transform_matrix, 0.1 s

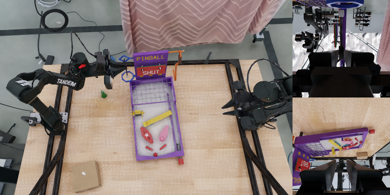R -6 -285 219, 0 72 -70, -100 1 1, 21. L 226 124 199, 10 -100 0, 100 10 -1, 11. Camera -312 22 997, 43 1 -90, -2 -100 -2
right matrix: -0.012 -1.000 0.004 -0.006 -0.697 0.011 0.717 -0.285 -0.717 0.006 -0.697 0.219; gripper: 0.021
left matrix: -0.005 0.995 0.098 0.226 -0.001 0.098 -0.995 0.124 -1.000 -0.005 0.001 0.199; gripper: 0.011

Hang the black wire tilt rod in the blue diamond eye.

right matrix: -0.012 -1.000 0.003 -0.006 -0.697 0.011 0.717 -0.285 -0.717 0.006 -0.697 0.219; gripper: 0.020
left matrix: -0.005 0.994 0.109 0.230 0.002 0.109 -0.994 0.125 -1.000 -0.005 -0.002 0.189; gripper: 0.000
